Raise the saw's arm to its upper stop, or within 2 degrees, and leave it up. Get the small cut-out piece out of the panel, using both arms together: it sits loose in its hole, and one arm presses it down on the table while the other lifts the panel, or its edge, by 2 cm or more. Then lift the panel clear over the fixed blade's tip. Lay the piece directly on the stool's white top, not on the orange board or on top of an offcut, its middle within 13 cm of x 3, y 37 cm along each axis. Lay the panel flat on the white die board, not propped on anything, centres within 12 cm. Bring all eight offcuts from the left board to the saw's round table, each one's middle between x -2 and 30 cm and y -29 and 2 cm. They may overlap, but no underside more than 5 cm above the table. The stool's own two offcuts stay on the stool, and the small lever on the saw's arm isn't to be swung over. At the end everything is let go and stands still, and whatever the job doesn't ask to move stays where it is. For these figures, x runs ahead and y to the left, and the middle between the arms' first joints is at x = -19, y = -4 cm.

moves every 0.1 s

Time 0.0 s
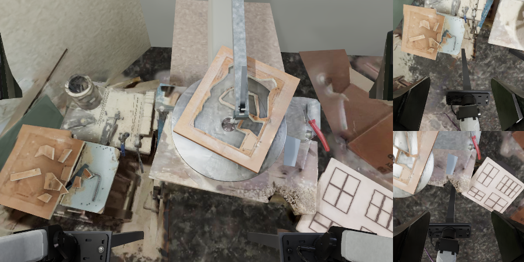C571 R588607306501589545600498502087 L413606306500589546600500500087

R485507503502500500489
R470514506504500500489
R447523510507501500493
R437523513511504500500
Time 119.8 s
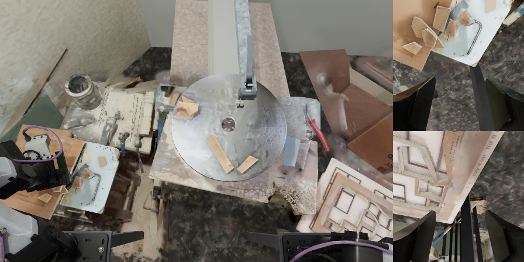C571 R649749225503600500476500403071 L387724286495594534598498522072

L443539511513506504500
L452539512512507504500
L469540512510509503500
L479542513508509502500
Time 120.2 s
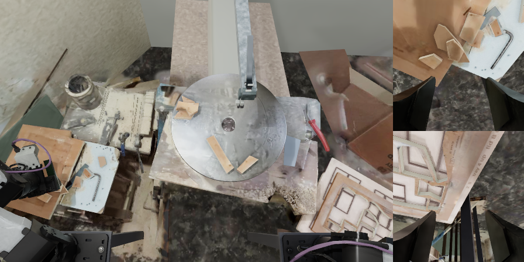C571 R649749225503600500476500403071 L374740284492592537597499524072

L485539514508509502500
L489535514507507501500
L492519514507506501500
L494505514507506501500
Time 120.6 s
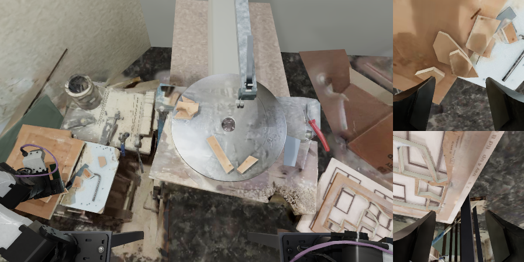C571 R649749225503600500476500403071 L371752284492592538598500521072

L496496513507506500500
L497496513507505500500
L498496512506505499500
L499496511506505499500
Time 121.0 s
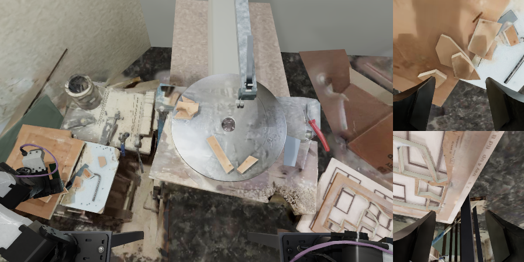C571 R649749225503600500476500403071 L370752285491591539598501521072

L499496511505505499500
L500496510505505499500
L499496510505505499500
L499496510505505499500
L499496510505505499500
L500496510505505498500
L500496510505504499500
L500497509505504499500
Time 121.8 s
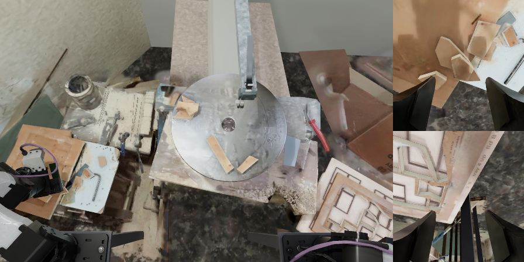C571 R649749225503600500476500403071 L370752286492591540598500520072

L500497508504503499500
L500497508504503499500
L500497507504503499500
L500497507504503499500
L500497507504503499500
L500497507503503499500
L500497507503503499500
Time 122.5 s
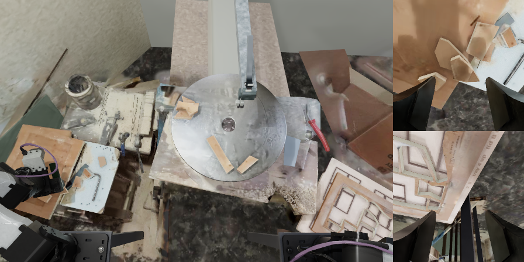C571 R649749225503600500476500403071 L371752286492591541598500519072

L499497506503503499500
L499497506503502499500
L499497505503502499500
L499498505
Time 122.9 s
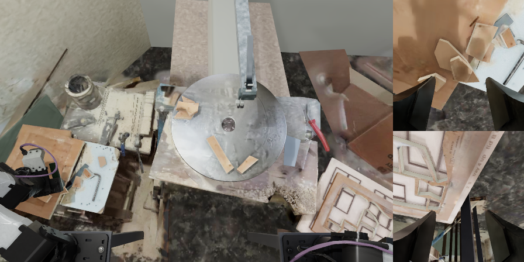C571 R649749225503600500476500403071 L371752286493590542598499518072

L499498505
L499498505
L499498505
L501500502502498499500
L502502498501493500500
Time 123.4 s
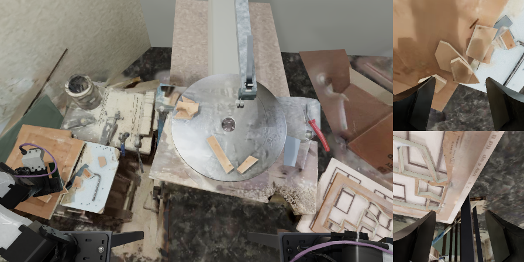C571 R649749225503600500476500403071 L370751287493590543598499518072

L503505496501490500500
L505507493500488499500
L505509492499489499500
L504508491499490499500
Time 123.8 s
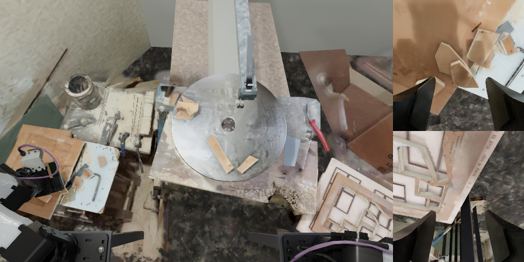C571 R649749225503600500476500403071 L370753287490589545597499524072

L502511492498492500500
L501514493498493500500
L500514493497494500500
L498512495498495501500
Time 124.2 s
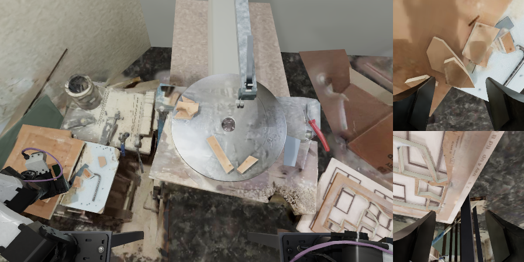C571 R649749225503600500476500403071 L373757286491589544596497527072

L496508497498495502500
L496507496498495502500
L498506495498496501500
L498504495498496501500
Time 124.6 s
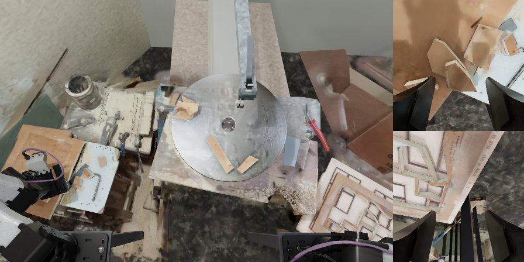C571 R649749225503600500476500403071 L372758286490589545596497527072

L498503496498496501500
L498502496498496501500
L498503495498496501500
L498503495498496501500
L498503495498496501500
L499502495497496501500
L498502496498496501500
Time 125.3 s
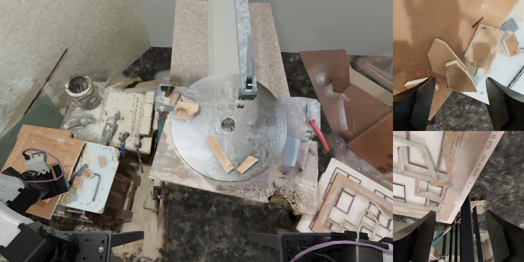C571 R649749225503600500476500403071 L372759286489589544596498528072

L499502496498497501500
L499502497498497500500
L500502496498497500500
L500502496498497500500
L500502496498497500500
L500502496498497500500
L500502496498497500500
L500502496498497500500
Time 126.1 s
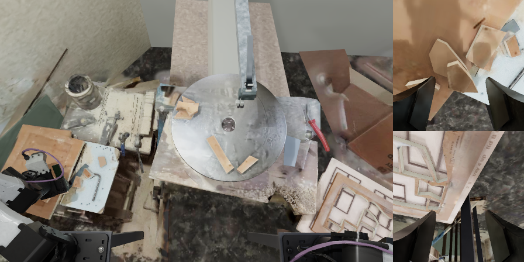C571 R649749225503600500476500403071 L371759286488589544596498529072

L500502496498498500500
L501502496
L501501497
L500501498
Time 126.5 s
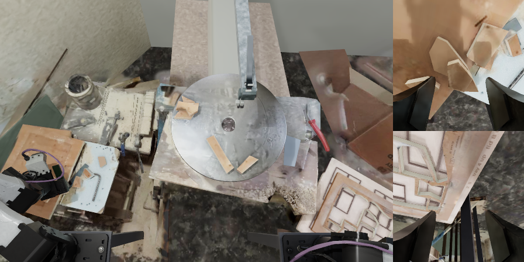C571 R649749225503600500476500403071 L372759285488589543595498530072

hold
hold
L500500498499499500460
L500500498499499500460
L501500499499499500460
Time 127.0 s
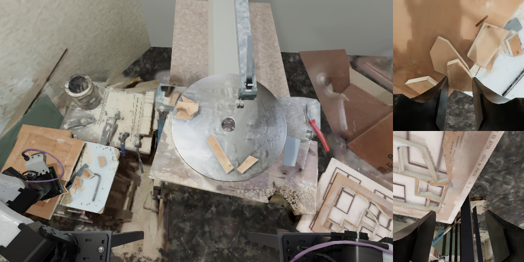C571 R649749225503600500476500403071 L371759285488589543595499530032

L501500499499499500483
L501500499499499500485
L501500499499500500485
L501500499499500500485
L498495502
L494490505
L494474505
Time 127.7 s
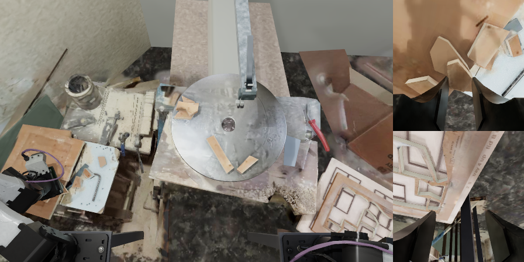C571 R649749225503600500476500403071 L371759285488590543595498531032

L493457506
L497432511501502502490
L507418512501503501490
L532421513500508500490
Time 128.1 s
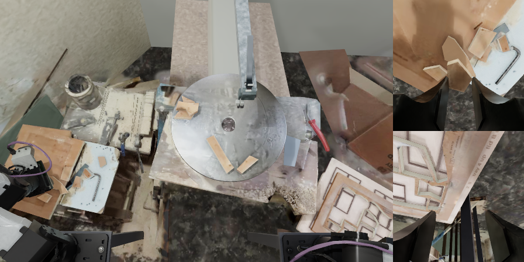C571 R649749225503600500476500403071 L370743287486589543595500531032

L553430516499514499490
L570441515498517498490
L574446511497516497490
L572446509497514498490
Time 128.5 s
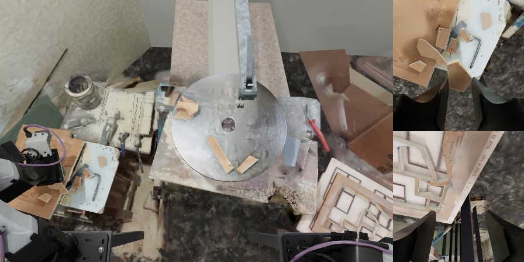C571 R649749225503600500476500403071 L392719293496589546600500510032

L567444511498513499490
L568445508497513499490
L570448502495512498490
L571451495492511498490
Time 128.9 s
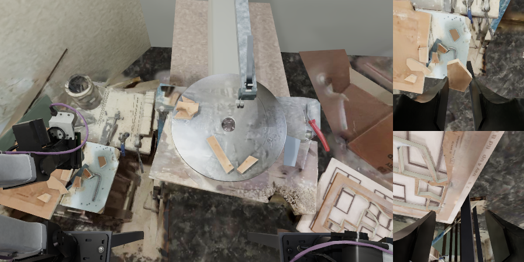C571 R649749225503600500476500403071 L414700301505587550599501489032

L569452494491511499490
L565449499493510500490
L563447501494510501490
L562446500494511502490
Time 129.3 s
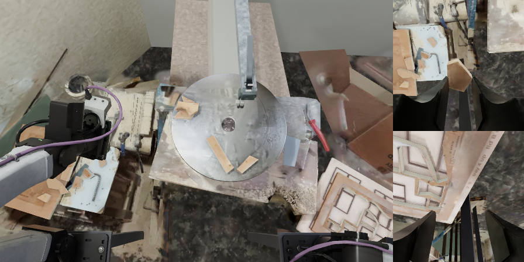C571 R649749225503600500476500403071 L438684305515588546596499471032

L562446501495511502490
L563447502496513502490
L565451502496514503490
L569463501496512503490
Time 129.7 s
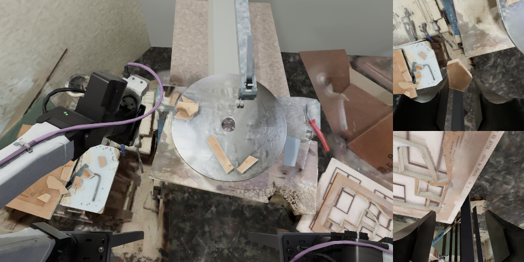C571 R649749225503600500476500403071 L462667310523588542589498454032

L571472500495509504490
L572489499496504504490
L573499502497499504490
L553522500499497503490
